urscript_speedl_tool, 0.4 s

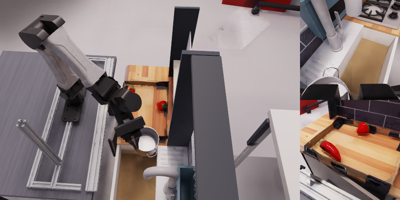R -46 857 337, 36 63 -68, -91 7 -42, 5. Camera 934, 0 85 53, 100 -1 0

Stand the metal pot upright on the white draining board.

speedl(in_tool([0.015, 0.003, 0.055, -0.01, 0.00, -0.01]), a=5)
rq_move(255)
